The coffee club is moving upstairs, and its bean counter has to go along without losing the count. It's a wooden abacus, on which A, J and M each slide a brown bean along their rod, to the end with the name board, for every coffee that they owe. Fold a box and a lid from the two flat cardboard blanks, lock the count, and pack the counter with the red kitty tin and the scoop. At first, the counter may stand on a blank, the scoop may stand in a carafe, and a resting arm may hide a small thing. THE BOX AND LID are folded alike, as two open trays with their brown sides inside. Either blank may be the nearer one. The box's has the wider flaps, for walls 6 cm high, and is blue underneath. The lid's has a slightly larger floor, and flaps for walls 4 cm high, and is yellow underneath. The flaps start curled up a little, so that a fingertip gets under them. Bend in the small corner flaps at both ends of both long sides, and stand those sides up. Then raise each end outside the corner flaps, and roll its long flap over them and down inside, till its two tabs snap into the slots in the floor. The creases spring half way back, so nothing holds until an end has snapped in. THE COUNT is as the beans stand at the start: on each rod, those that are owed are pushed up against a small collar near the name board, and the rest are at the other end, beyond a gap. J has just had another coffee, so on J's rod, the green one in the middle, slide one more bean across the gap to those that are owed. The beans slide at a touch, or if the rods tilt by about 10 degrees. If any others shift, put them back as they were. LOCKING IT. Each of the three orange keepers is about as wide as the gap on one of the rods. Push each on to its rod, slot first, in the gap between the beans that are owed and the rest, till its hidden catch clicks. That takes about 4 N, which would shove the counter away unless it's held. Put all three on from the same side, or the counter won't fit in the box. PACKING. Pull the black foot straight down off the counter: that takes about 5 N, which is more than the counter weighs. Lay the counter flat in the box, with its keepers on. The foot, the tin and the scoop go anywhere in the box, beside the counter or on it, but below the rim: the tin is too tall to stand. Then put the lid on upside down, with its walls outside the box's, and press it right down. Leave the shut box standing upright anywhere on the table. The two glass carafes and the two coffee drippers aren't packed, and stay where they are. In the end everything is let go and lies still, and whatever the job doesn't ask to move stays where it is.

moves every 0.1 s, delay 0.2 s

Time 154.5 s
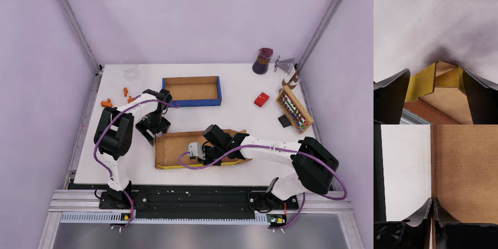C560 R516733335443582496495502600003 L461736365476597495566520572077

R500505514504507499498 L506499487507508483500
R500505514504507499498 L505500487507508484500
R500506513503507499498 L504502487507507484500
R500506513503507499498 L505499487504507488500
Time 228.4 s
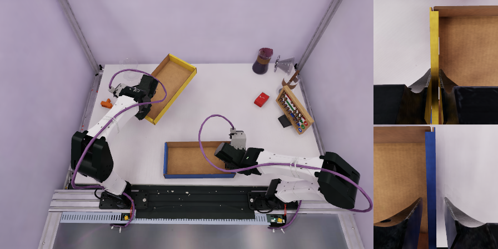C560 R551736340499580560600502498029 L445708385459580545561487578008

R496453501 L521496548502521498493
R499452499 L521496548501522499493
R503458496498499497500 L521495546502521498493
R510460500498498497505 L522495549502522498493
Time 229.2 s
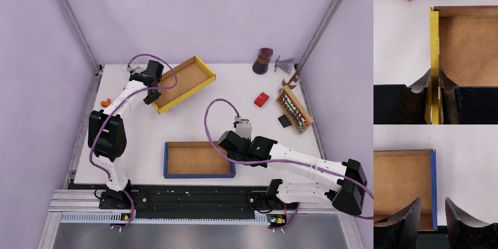C560 R551714343499578562600504497034 L454712407472581551583494555008

R530481518499489498509 L519496542502521498493
R519484513499488499500 L515494534502516497493
R513484514500485500512 L514497531502516498493
R511483519501483501512 L514500528502516498493
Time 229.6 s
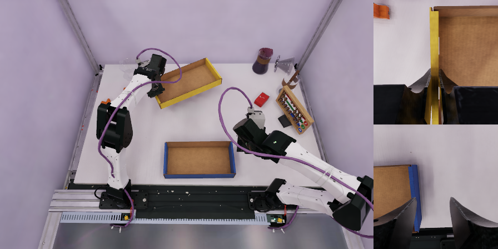C560 R565707348503577563600502493047 L459715418480582553592497540008

R517480526502484503509 L515503530502517499493
R510480523504485504500 L512502526502514498493
R506478524506482504500 L511505525503514498493
R506478527507480504500 L511506524503514498493
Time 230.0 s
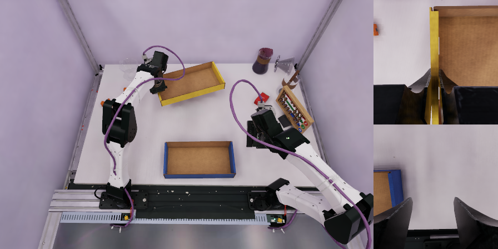C560 R575705353502579561600500496058 L461719424484583553596500528008

R514476533507481505500 L512507528505515498493
R509477529508484504500 L512504526505512497493
R506479531508481504500 L512506525505512498493
R507481532509480504500 L512506526505513498493
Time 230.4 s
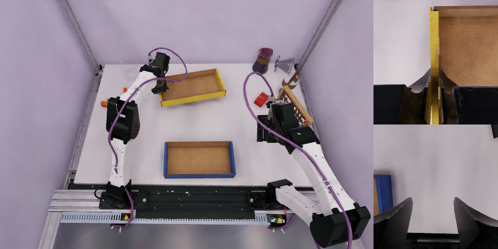C560 R584702358498578562600502500058 L463725427487584552598503519008

R517479538509481504500 L513508529506515498493
R512479534510484503500 L512504526506513497493
R510478535511482503500 L510504521506510497493
R511478536512481503500 L509501519506507496493
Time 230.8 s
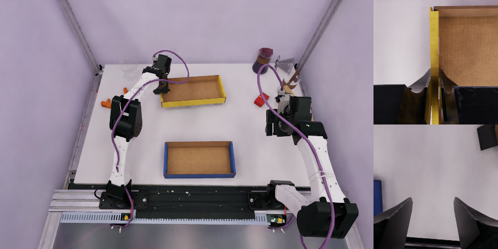C560 R592701364493578562600504506058 L464731430490585552599506509008

R520477540512481503500 L508501518506505496493
R516479535511484502500 L508502515505504496493
R514480535512483502500 L507508512504504496493
R515480536513483502500 L506510510503504497493
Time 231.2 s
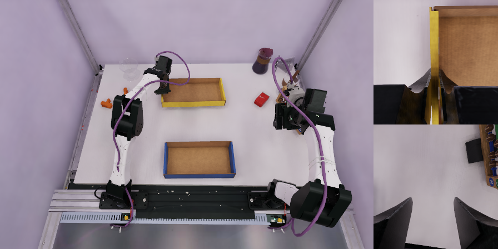C560 R601699370488576564599506512058 L465733432491583554600507507008

R522480540513483503500 L506513509503504497493
R518482535512485502500 L505511508502504498493
R516483535511485501500 L505514507502503498493
R517484535511486501500 L505515506502503498493
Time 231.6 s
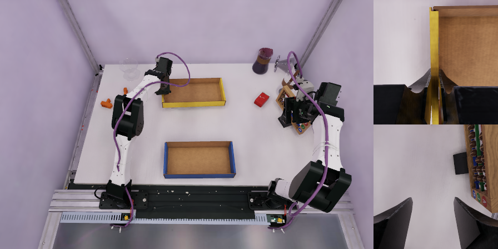C560 R609698377483574565598507518058 L465735433491583556600506506008

R525484540511487502500 L504517505501503499493
R520488532509489502500 L504515505501503499493
R519490531509489502500 L504512504501503499493
R518489531509489502500 L504510502500503499493
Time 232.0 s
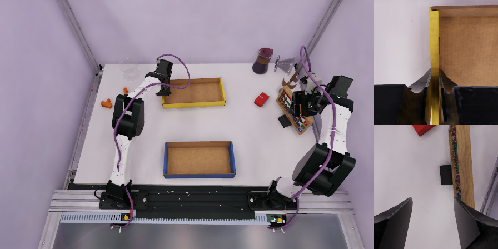C560 R618698385480572567597506523058 L465738434492582557600506506008

R525488537509489502500 L503509501499503500493
R519491530508490503500 L503507500499503500493
R507493519507491503500 L503507500499503500493
R493492510506491503500 L502508500499503500493
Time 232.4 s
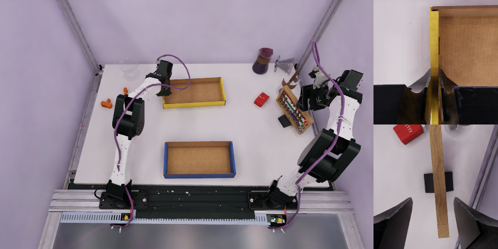C560 R628697393479570568597504525058 L466739435492581558600505506008

R489488508507491503500 L502508500499503500523
R489489508506492503500 L502508500499503500523
R490488508506492503500 L502507500499503500521
R490489508506492503500 L503506501499503500500
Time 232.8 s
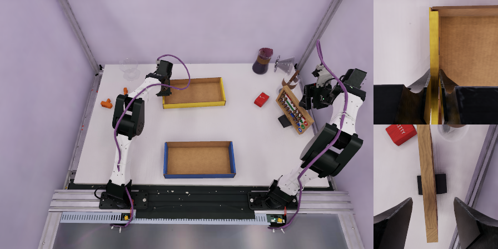C560 R628698393478570568596504527058 L466739435492581557600506506028

R491488508506492503500 L504506500499503499500
R491488509507493503500 L504506500499503499500
R491488509507493503500 L503506500499503499500
R491488510507493503500 L503492496499503499500
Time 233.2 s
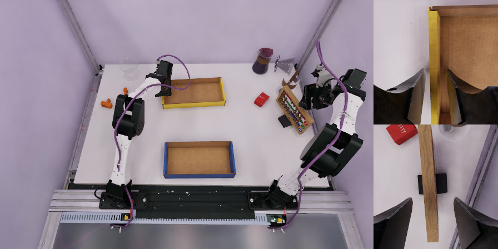C560 R628698393478570567596505527058 L465739435492581557600506506030

R491488510507493503500 L504478491499503499500
R491488510507493503500 L504469489499503499500
R491488510507493503500 L503456483
R491488509507493503500 L502443481
R492488509506493503500 L504437485503502498500
R494491508505494502500 L503437480511505496500
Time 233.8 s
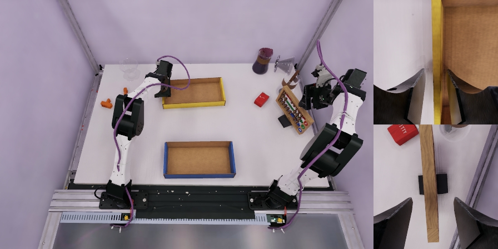C560 R628698393477570568596505528058 L464738431490584554600508506030

R494493506504495502500 L501443473517509494500
R494497504503496503500 L500457476515508495500
R495498504502496503500 L502456481521511493500
R495499504502496503500 L506456489526512491500
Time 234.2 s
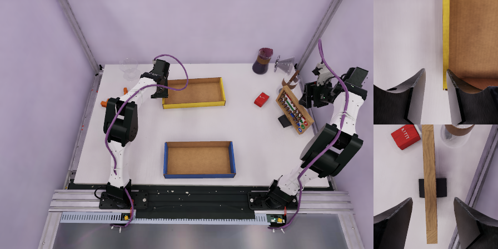C560 R627695394475568569595504530058 L461727418492583555600508503030

R494499504502497503500 L505468486522512492500
R495499503502497503500 L505463485525513491500
R495499503502497503500 L507457489529514490500
R495499503502497503500 L507464490525513491500
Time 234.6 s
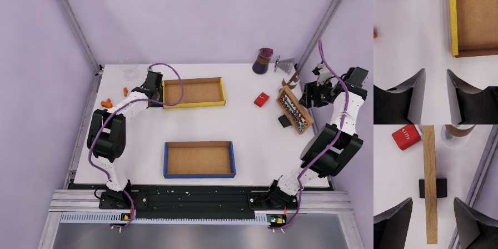C560 R627695395475567569595504531058 L459723410499574567600505496030

R495499503502497503500 L506463486526513491507
R495499503502497503500 L506462487529514491507
R495499503502497502500 L504470487524512492505
R497500503 L504470483525513492516
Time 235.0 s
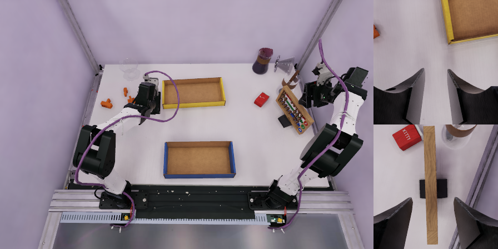C560 R627695395474567570595504531058 L458720402508564577599502488034

R499501502 L507467485528514491516
R500501502 L507473485525512493512
R500501502 L508474481525513493516
R500501502 L510469486526513493515
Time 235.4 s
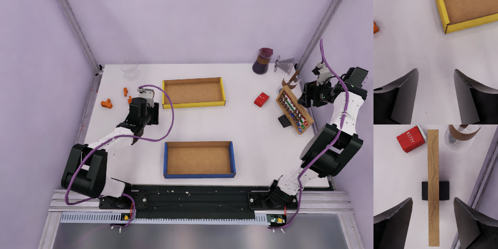C560 R626695395472566570594506533058 L456721390518550585598499479052

R501501501 L509474482525513493511
L509473490521511494500
R500501501 L509471495520510494516
R501501501 L509472496518509495516
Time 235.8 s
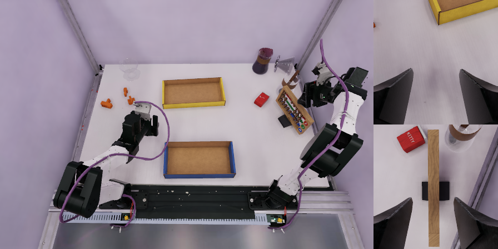C560 R626695395472565570594506533058 L457720382526537589596499472067

R501501501 L507476492517509496511
L507477492515508496500
R501501501 L507477495515508496500
R501501501 L507478495514507497500
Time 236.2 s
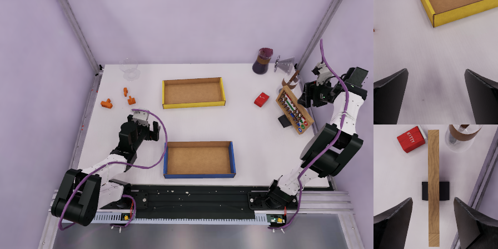C560 R625695395471565570594506533058 L457719380531529591595499468082

L507480495513507497500
L507480494513507497500
L507479496512507497500
L506480498511506498500
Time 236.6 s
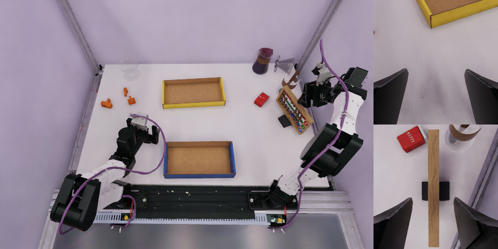C560 R626695395471566570594506533058 L457719377534523591594499466082

L506479501510505498500
L506480502509505498500
L506482502508505499500
L506483502507505499500
